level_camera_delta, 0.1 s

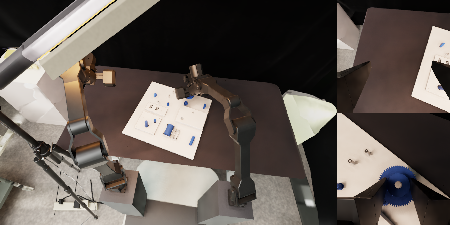R 134 774 659, -17 83 53, 95 0 30, 29. L -280 566 533, 0 81 58, 100 0 1, 86. Camera 848, 2 83 56, 100 -3 0

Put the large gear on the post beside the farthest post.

R437494507501489500471 L500500500500500500500
